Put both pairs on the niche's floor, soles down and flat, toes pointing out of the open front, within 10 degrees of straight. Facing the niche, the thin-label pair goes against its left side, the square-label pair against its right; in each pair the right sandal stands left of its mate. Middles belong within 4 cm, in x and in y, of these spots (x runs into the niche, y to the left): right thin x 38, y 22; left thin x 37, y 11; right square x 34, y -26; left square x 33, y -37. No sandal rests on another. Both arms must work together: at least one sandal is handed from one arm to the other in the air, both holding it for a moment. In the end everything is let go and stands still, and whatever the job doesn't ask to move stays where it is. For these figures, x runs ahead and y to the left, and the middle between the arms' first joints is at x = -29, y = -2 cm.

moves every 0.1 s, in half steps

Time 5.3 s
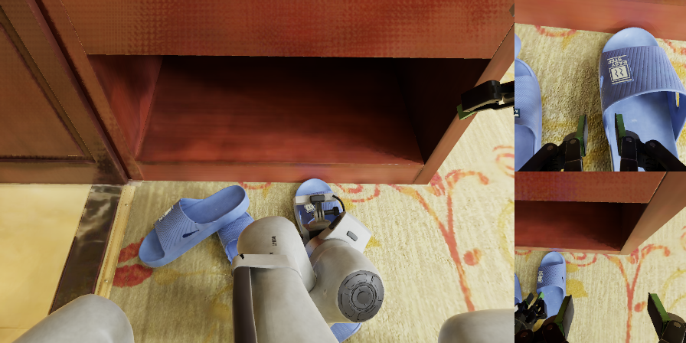C554 R593611357496588548600500508087e590566207 L526694342492577564599498515035e491573225

R499504498496508501500 L503522532
R495506494492518500500 L502516528
R490514491484536499500 L504510522505502504500
R489520487477552500500 L504506516505502504500
R490524485468566501500 L504504514505502504464
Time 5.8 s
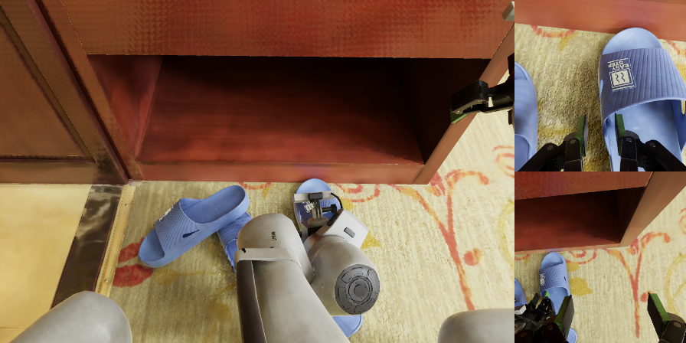C554 R591614355503590543600501491087e587565208 L526696344492577563599499515035e493574228

R490524485465574505500 L504504514505502504464
R485522485462578508500 L504504514503502503465
R481522486462580510500 L502504513503502503481
R477524485463582512500 L499504512503500503492
R473526486463582512500 L497504510503500503492
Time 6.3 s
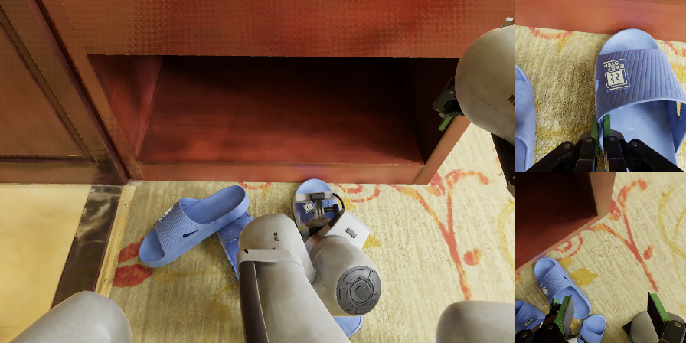C554 R588620349515597518583498445087e575558217 L527696344492576564599499514007e494574227

R470526483465582513500 L497490510503500503493
R468526482465582513500 L497478510
R464526481467584513500 L498452508501506502493
R462526481467584513500 L497426503501510502493
R459528482467584513500 L498400487497528503493
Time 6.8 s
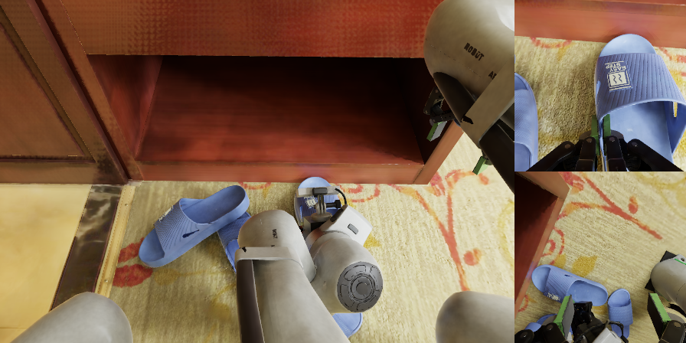C554 R583627344510599492545488412087e569551230 L527691346493575566599500510007e491572226

R457528481467584513500 L498382470491544502493
R455528483467586513500 L501386454485560502493
R453528484467586513500 L496406441477566502493
R450528486467586513500 L491442431474570505493
R449528487467586513500 L491468429471572506493
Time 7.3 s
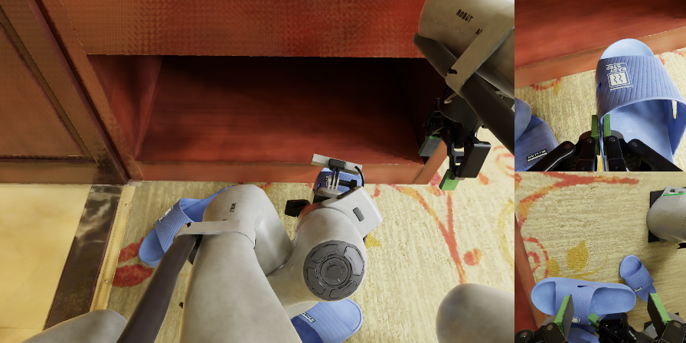C554 R575634339493596473495472404087e567547241 L531665344514573567596505474007e473557225

R447530489467586513500 L497490432475572507493
R446530491466586515500 L501502438479570507493
R444536492466584515500 L505516445484570504493
R443540490464584517500 L508522450489570503493
R443546490464580517500 L506532458492566500493
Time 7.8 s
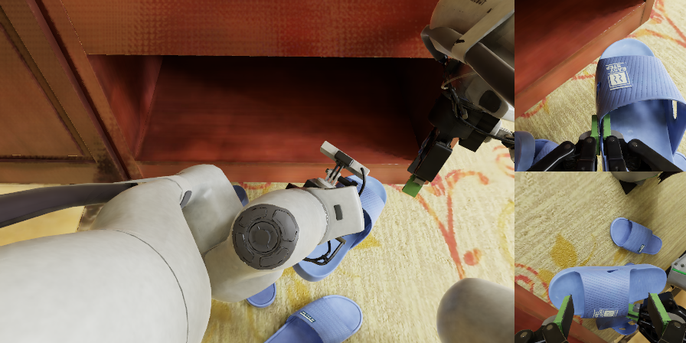C554 R566641337468588465452453426087e567545248 L532657339538575554576508436006e453544240

R443550490466578517500 L507540462492562498493
R452550492473560513500 L504548466492550498493
R462550495481546509500 L503552468492540498494
R473536499490528505500 L501550469489526501494
R482522503495516503500 L499546468489516501494
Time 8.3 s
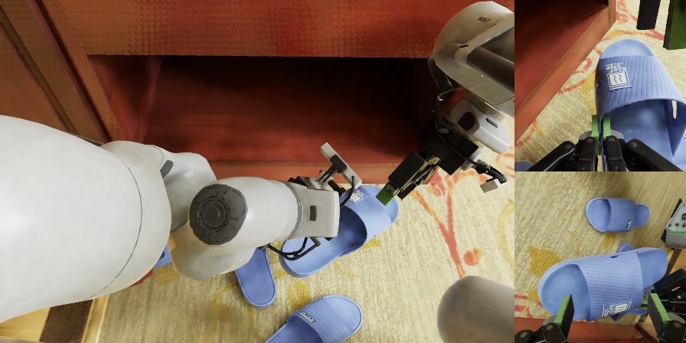C554 R559649334452580465436441451087e568544252 L533657338552573545558508419006e447541255

R490508505498510501500 L498540472489510503494
R493502508498508501500 L500536473491506502494
R493502508499508502500 L499536475491506504494
R493502508499506502500 L498536477491506504494
R496502507 L498534477491504504494
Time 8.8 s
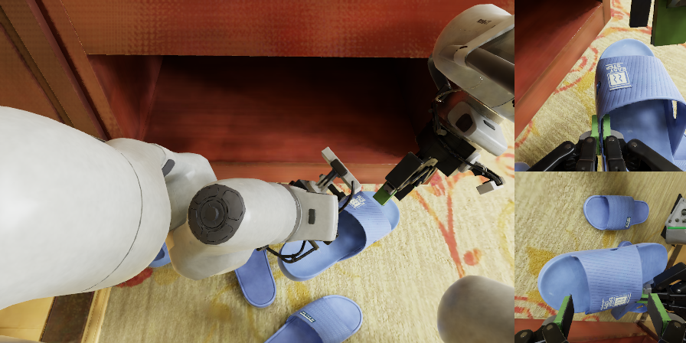C554 R558649335451580466435440453087e567544252 L534659336553574542556507417006e447541257

R497502503 L496528484491502502494
R497502503 L496518491
L497506497
hold
L502492501
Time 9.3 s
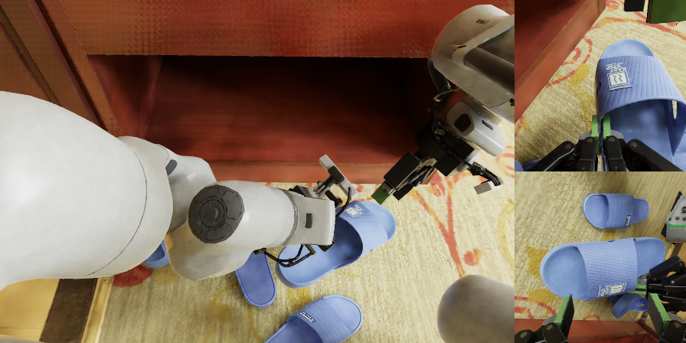C554 R558650335450580467435440454087e567544253 L533663334552576539555505417006e447541261

L504490501
L501492502
L501492502
L499492504
L499494504
L499494504
L497496503
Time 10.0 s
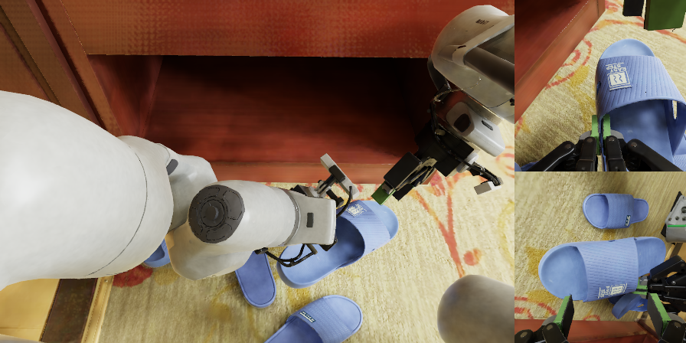C554 R558650335450580466435440454087e567544253 L534663334553575539555504417006e447541261

L498496501
L496498501
L496498501
hold
L496502499
L496504499
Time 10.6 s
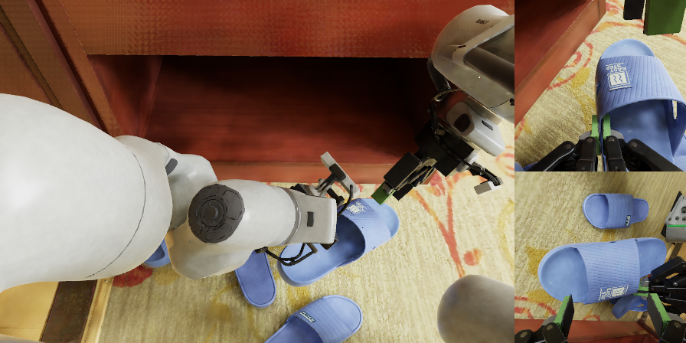C554 R558650335450580467435440454087e567543253 L534662335553575539555505417006e447541260

L496504499
L496504499
R502508494500502506500 L496504499
R503516490501504513500 L496502499
R506524487501504519500
R509530482502506523500
R501538482503504520500
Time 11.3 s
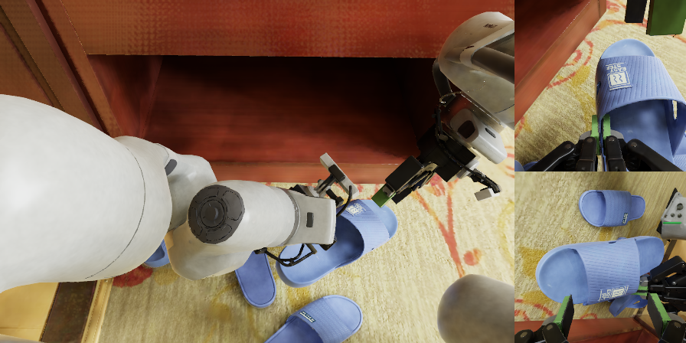C554 R557652335444576468438436455087e568543254 L533662334553575539555505417006e447541260

R489542480502502513500
R478542477502500509500
R472542475
R467530472
R465520469
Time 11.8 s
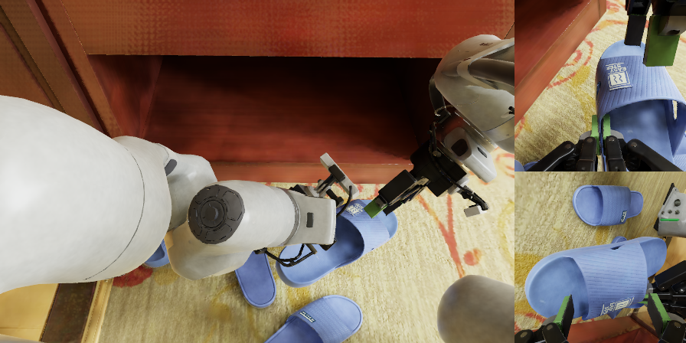C554 R553658332440573468441432456087e570542256 L533662334553575539555505417006e446541260

R467508470
R473500469
R481498474
R487496473504502495500
R489498474504502495500
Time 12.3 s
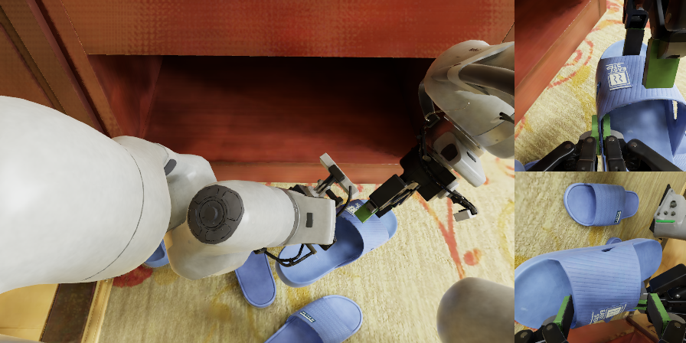C554 R549658330439572467443431455087e570543255 L533662334552575539555505417006e446541260

R489500474504502495500
R484508470504502495500
R478516469
R478524469 L504500501
R480528469 L508496502
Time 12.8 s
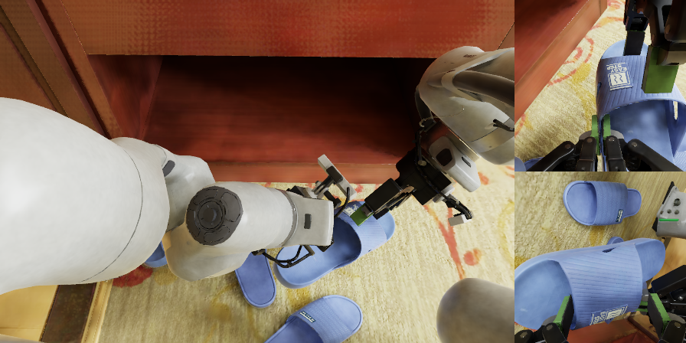C554 R548660330439573468442432455087e569543254 L532663334552576539555505417006e446541259

R485524473 L510494503
R492520477 L510494503
R497514482 L508496500
R498510485 L506500500
R499508487 L503504497
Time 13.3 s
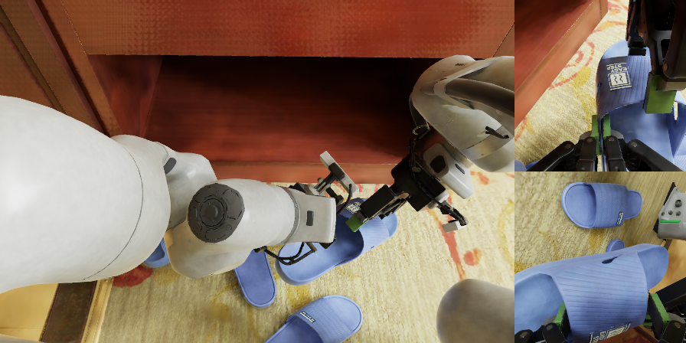C554 R546662328440573468441432456087e569543254 L533662335552575540555505417006e446541259

R499508487 L502506494
R499508487 L502506494
R499508487 L501506496
R499506489 L499506496
R500502492 L501504498
R500500494
R502498494
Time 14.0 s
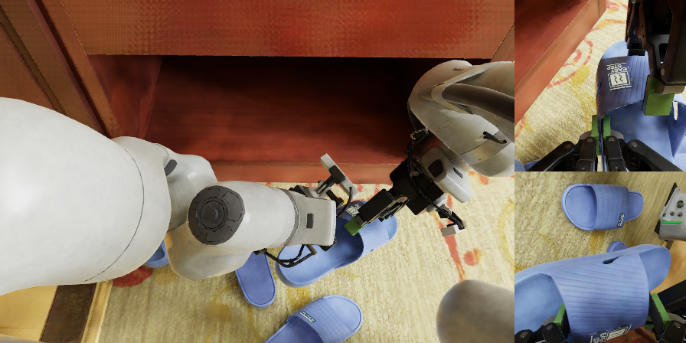C554 R546663327440573468441433456087e569543253 L533662334552576539555505417006e446541259

R501496496
R502498499
hold
L499502504
L499502504
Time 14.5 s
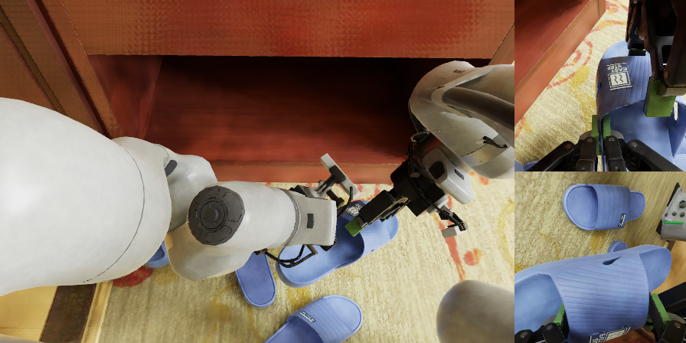C554 R546663327441574469440434455087e568544251 L533662334553575539555505417006e446541259

L499502504
hold
R501498498498500501460
R501498498498500501460
R501498498498500501460
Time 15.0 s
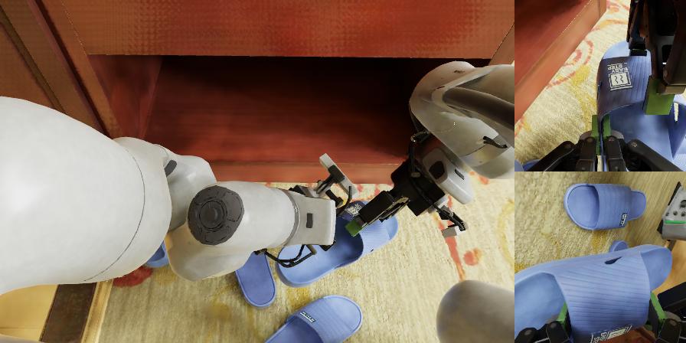C554 R546663327441575470440434455082e568544251 L533662334553575539556504417006e447541260

R497496495498498501460
R497498495498498501460
R497496495498498501460
R497498495
R497498495
R497496495
R497496495
R497498497
R497498495
R497498497
R497498497
R497498497
R497498497
R497498497
R497498497
R497498497
R497498497
R497498497
R497498497
R497498497
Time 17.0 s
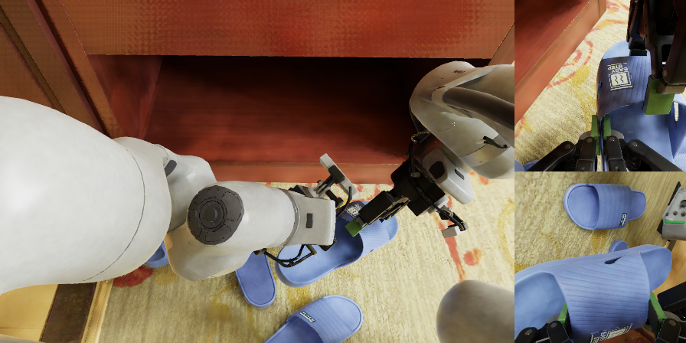C554 R546663327441575470440434455081e568544251 L533662334553575539555505417007e447541260

R497498497 L501500502500500500522
R497498497 L501500502500500500522
R497498497 L501500502500500500522
R501500502 L500502500500500500511
R505502510 L497504495
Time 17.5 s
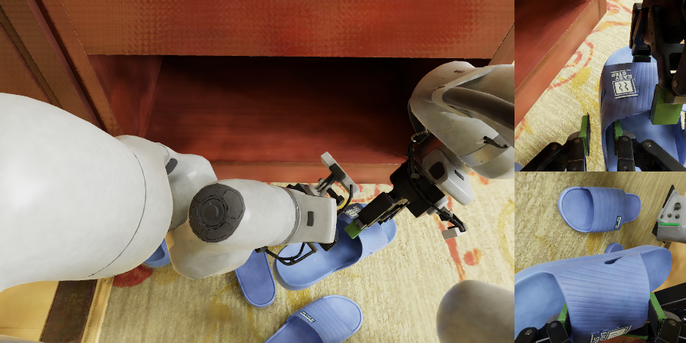C554 R545663325440573468442432455081e568544251 L534662335553575539555505417029e447541260

R505502510 L497502495
R505504510 L497502495
R505504510 L497502495
R505504510 L497502495
R506504508 L497502495
R506504508 L498502493
R505502506 L493496490
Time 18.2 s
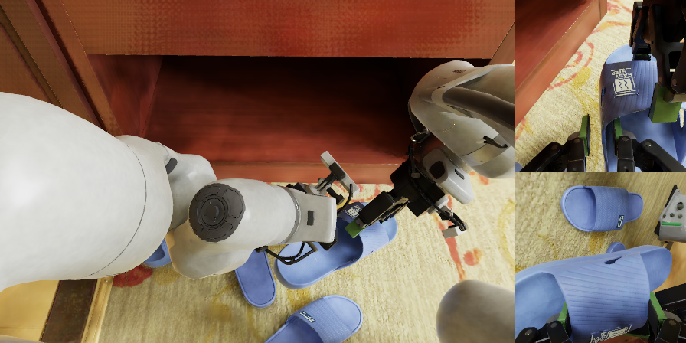C554 R546663326440574468441433455081e568544251 L534662335553575540555505417029e447541260

R501502504 L487490486
L481478480
L474466476
L468454474
L464448475
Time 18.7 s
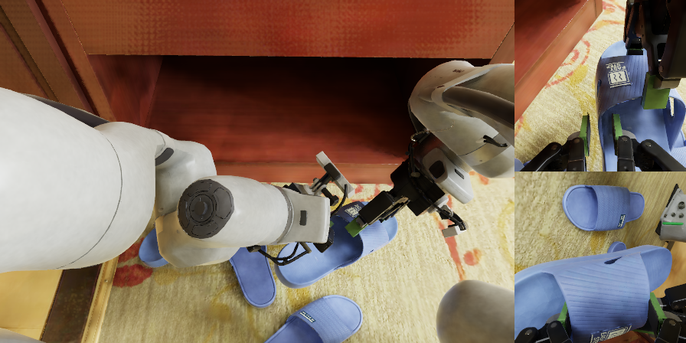C554 R546663327441574469441433455081e568544251 L531660333554576537553503415029e443541259

L463448477505492504500
L464450479507488504500
L457454483506480508500
L445456488505472512500
L430454496500466515500
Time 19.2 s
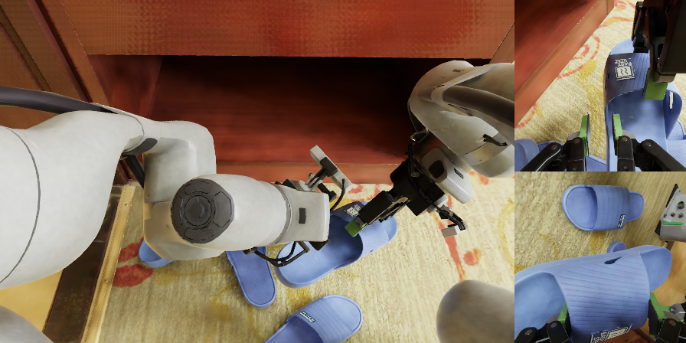C554 R546663327440574468441433455081e568543252 L526655332546578542560507421029e431541252

L422448502496462515500
L419446506487466515540
L417450505482474513540e340540491
L431458501481484509540e366538501
L446464501482490505540
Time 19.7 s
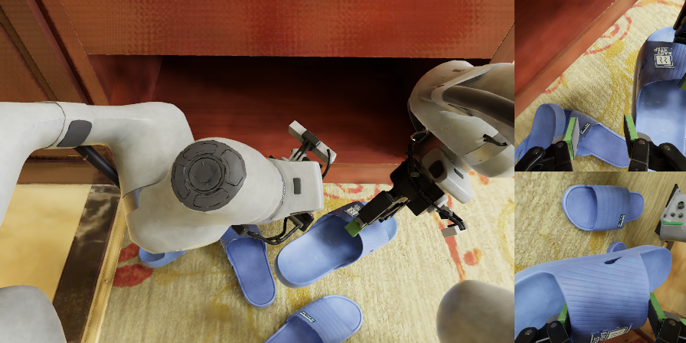C554 R546663327440574468441433455081e568543252 L513648336530585542573508432063e410544249

L468472497487494501531
L481480494494498500518
L490486493496498499505
L494490492
L494490492
